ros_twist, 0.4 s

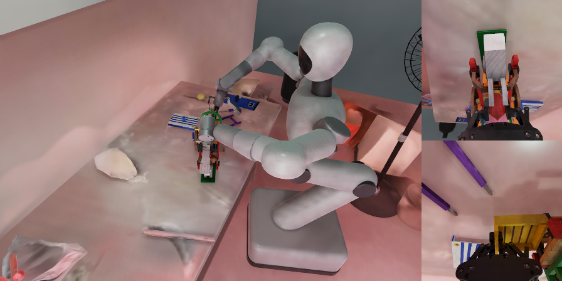R 482 -252 68, 26 0 -97, -7 100 -2, 5. L 458 105 171, 4 -43 -90, 100 6 1, 25. Camera 349 975 1016, 8 -74 -66, -99 -11 0

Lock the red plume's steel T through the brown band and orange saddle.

right_twist: {linear: {x: 0.001, y: -0.001, z: 0.000}, angular: {x: 0.00, y: 0.00, z: 0.00}}
right_gripper: {position: 0.000}
left_twist: {linear: {x: 0.000, y: 0.000, z: -0.012}, angular: {x: 0.00, y: 0.00, z: 0.01}}
left_gripper: {position: 0.000}
